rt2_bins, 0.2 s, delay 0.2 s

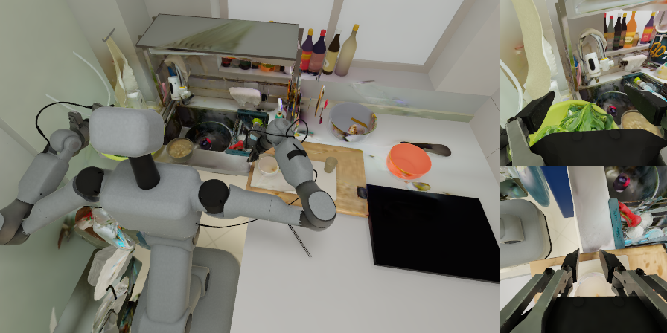R 357 -273 336, 18 38 -91, 98 -18 11, 33. L 417 324 523, 93 -26 -26, -27 -96 -1, 100. Camera -383 -387 1336, 57 8 -82, 15 -99 0

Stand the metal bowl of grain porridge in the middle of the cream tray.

0 143 172 127 113 123 169 168 128 128 128 128 128 128 0
